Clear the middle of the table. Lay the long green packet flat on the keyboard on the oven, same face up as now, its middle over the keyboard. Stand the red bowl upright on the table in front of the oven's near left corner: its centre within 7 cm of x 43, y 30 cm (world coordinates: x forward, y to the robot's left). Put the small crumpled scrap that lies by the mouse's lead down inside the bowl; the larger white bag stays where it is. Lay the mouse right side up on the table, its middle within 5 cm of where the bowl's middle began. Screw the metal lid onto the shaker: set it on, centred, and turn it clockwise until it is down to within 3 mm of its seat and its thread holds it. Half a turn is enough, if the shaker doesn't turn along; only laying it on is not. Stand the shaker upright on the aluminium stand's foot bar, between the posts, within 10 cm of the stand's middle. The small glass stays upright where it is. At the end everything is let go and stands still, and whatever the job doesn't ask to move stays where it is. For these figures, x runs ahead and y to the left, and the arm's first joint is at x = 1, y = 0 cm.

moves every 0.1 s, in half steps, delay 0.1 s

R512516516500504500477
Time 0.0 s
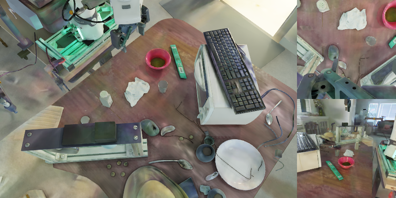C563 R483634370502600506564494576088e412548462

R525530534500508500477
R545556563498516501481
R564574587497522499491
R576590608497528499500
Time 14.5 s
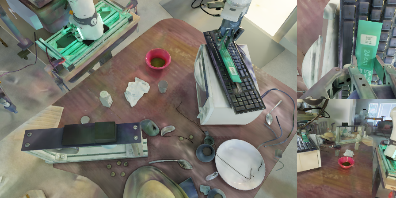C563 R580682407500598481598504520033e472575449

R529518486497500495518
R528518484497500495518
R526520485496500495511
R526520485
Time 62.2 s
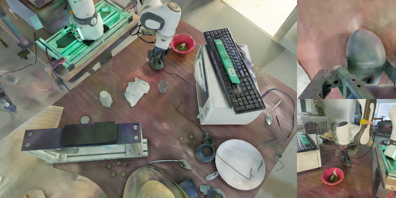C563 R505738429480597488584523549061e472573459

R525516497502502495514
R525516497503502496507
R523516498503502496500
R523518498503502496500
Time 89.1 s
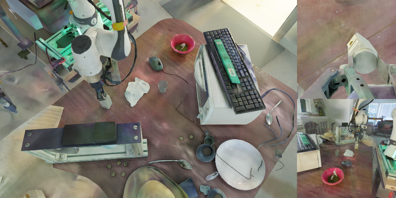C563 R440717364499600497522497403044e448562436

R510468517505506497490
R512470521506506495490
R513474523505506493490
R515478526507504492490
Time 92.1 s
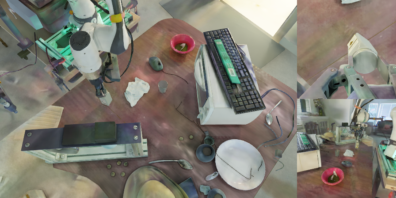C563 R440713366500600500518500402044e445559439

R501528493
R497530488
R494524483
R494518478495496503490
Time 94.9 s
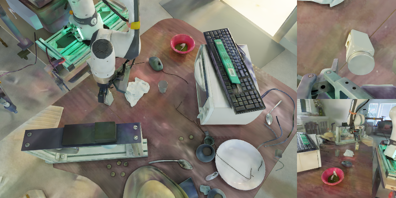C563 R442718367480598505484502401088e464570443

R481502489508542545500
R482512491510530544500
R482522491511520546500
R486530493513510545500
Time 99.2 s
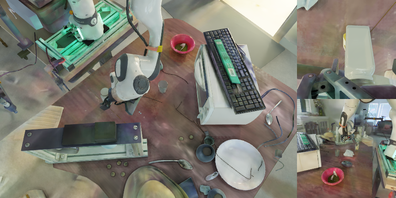C563 R439727367444579525461501408088e486599442

R501502520498500501460
R501502515498498501460
R499502512498498501460
R498502510498498501460
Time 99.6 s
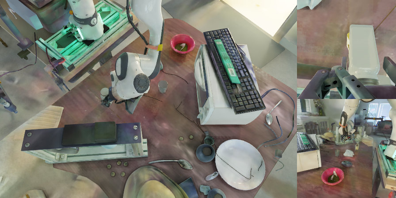C563 R440727368444579525460501408054e485598443

R498504510498498501460
R498504510498498501460
R497504508498498501460
R499504507498498501460
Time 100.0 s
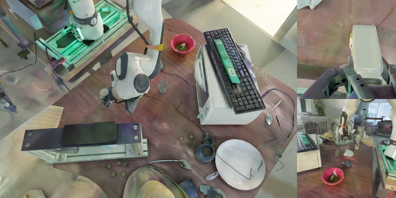C563 R440727369444579525460501408044e485598443

R499504507
R499504507
R499504507
R499504507
R499484507
R498466505
R499448503
R498436501
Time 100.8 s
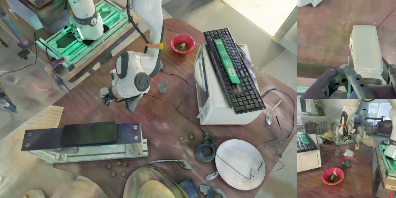C563 R440725369443578524461500408044e485597445

R499440503
R500448504
R500466504
R499478503
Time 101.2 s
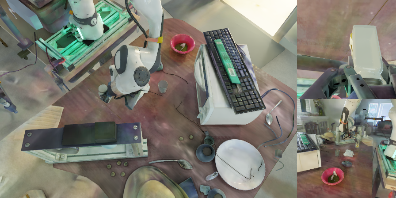C563 R440718369443579523462500408044e484592448

R499486503
R498488501
R497488499
R499488498
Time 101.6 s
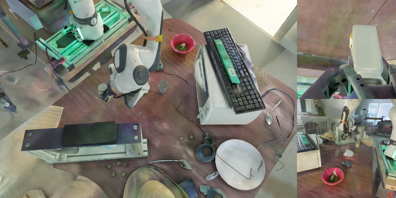C563 R440717370443579524461500408044e483591448

R499488498
R501490497
R502494499
R502496499
hold
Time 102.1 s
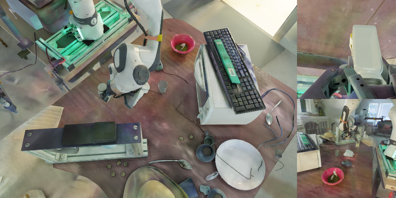C563 R439716370443579524461500408044e483591448

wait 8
R501500488500490500490
R502498477500478500490
R504498458500460500490
R506500442499444498490
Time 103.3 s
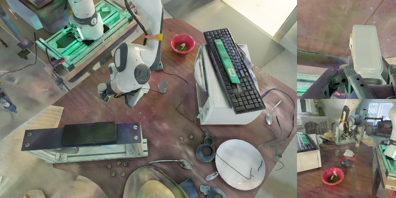C563 R440715368441578520468500405044e483591450

R505500431499430498490
R503502428501424497490
R500502427502420499490
R499502428502418499490
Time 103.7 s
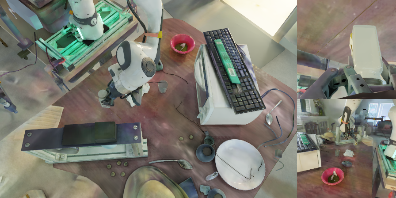C563 R441715358438578501497499400044e484591452

R500502429502418499490
R500502431504418498490
R504502434504420498490
R506502437505422497490
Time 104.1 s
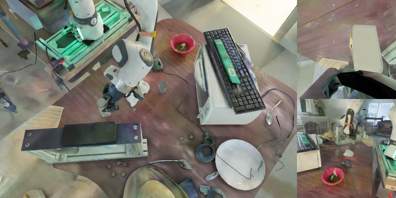C563 R442713344443578473542499409043e484590452

R506504439505424497490
R506506437505426497490
R505504436505426497490
R505504436506426499490
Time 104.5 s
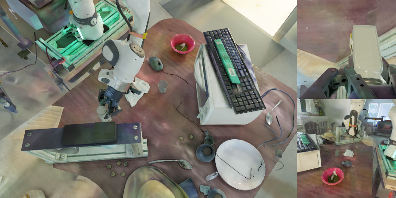C563 R443713336455578456569499427043e482589448

R505502440504428500490
R506500442504432498490
R506500453504440498490
R507500459504448498490
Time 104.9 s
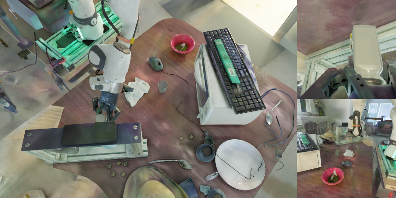C563 R444713326472578444589500454043e476587436

R508500470503458501490
R510500475503466501490
R511502481501476502490
R510504489501484502490
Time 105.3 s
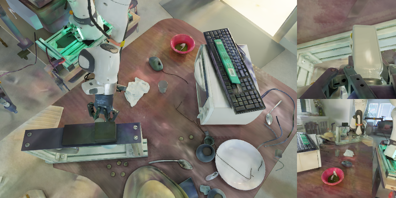C563 R444712322483579441596500471043e470585428

R507506492501490502490
R506508495501492502490
R504508494501492502490
R501508493501492502490
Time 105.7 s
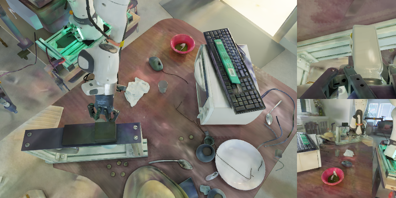C563 R445712322484579441596499473043e469584427

R499506494501492502490
R499506494501492502490
R499506494501492502490
R499506494499492503490
R499506494499492503490
R497506495
R497506495
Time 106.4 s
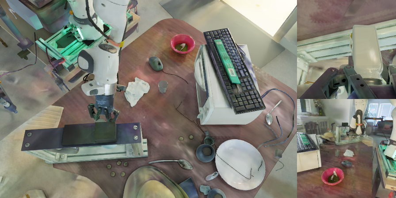C563 R445712322485579441597500475043e469584426

R498506496
R498506496
R494508478500492500490
R488508461500488500490
R485510445498486501490
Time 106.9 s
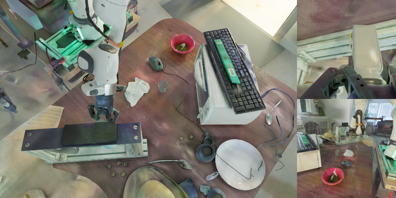C563 R445713320486579441597499477043e468584424

R481508436499484503490
R484510434499482503490
R488514437499482503490
R490518443498482501490
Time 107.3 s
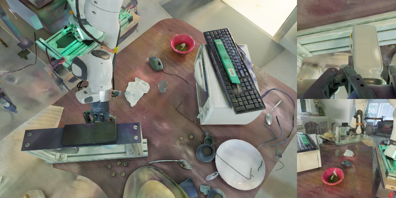C563 R443712313489579440598500482043e463585418

R493522448499484503490
R495530462501486502490
R499534474501490502490
R502540486501492502490
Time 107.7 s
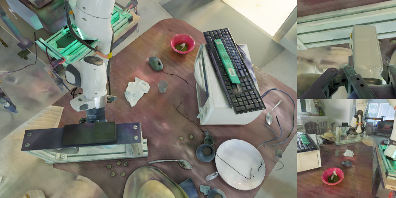C563 R441712306493579439599499487043e457586412

R503544492499492503490
R503542496500494504490
R501538497500494504490
R498532496499496503490
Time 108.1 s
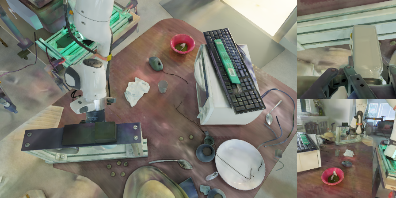C563 R441714305494579439599499488043e456587411

R498528496
R498526496
R498526496
R498526496
R499526498
R497528499
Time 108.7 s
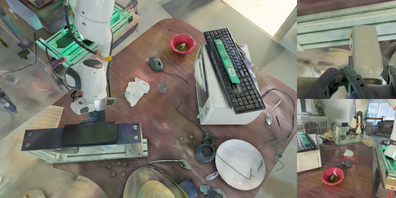C563 R441715305494579439599499489043e457588410

R496526497
R496520497
R498516496
R498516496
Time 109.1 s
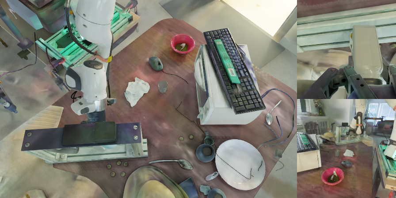C563 R441716305494579439599499489043e457589410

R498516496
R499516498
R499516498
R499516498
R497516499
R497516499
R497514499
R498512496
R498510496
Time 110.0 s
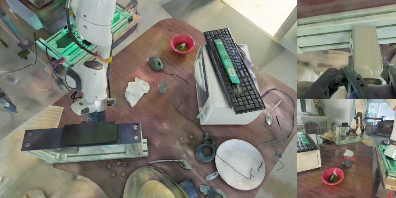C563 R441717305494579439599499489043e457590409

R498508496
R499506498
R499506498
R499506498
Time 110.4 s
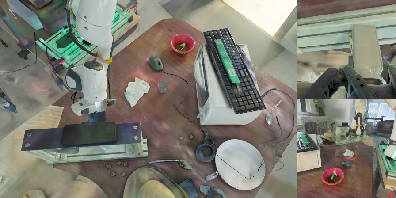C563 R441717304494579439599499489043e458590409

R498504501
R498504501
R498504501
R498504501
R498504501
R500504500
R500504500
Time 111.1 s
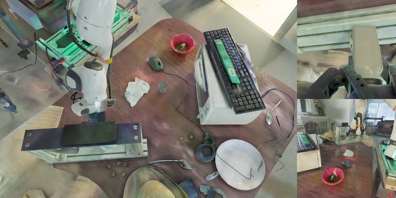C563 R441717304494579439599500490043e458590409

R501504502
R501504502501500502519
R501504502501500502519
R499504503501500502519
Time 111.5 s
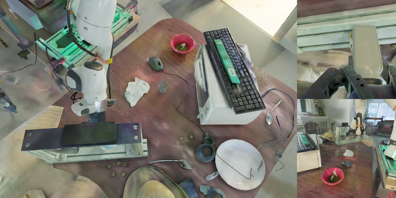C563 R441717304494579439599500490047e458590409

R499504503501500502511
R499506503
R499506503
R501504502
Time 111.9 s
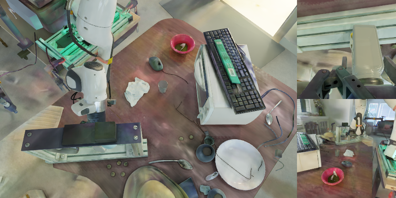C563 R441717304494579439600500490062e458591409

R501504502
R501504502
R499504503
R499504503
R499504503
R502492523504500500500
R505482544506500499500
R508468567511500499500
R510456591513500498500
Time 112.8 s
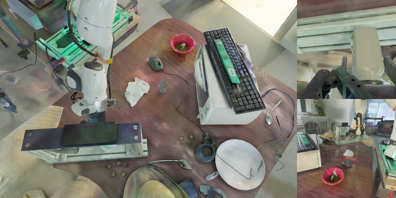C563 R441718306494579439600500490062e457589410

R509440602519500498525
R505432608523502498525
R503426603528502498522
R500422598530502497512
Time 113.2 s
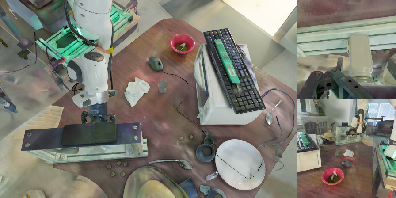C563 R443713314495583444600500490080e454580415

R501430586527500496500
R502442574524500495500
R499458558516498497500
R495474545511498499500
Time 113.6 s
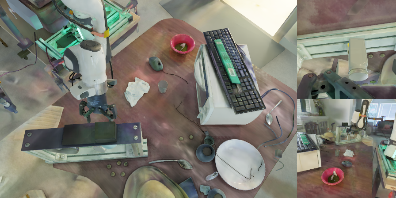C563 R444704322495588453599500490088e443568422

R496488537509500500500
R496498533507500501500
R496498529507500501500
R495498527507500501500
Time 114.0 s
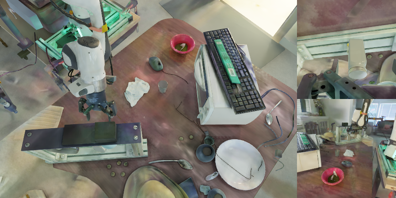C563 R444702324496589454600500490088e440565424

R494496525
R493494523
R493492523
R494492520
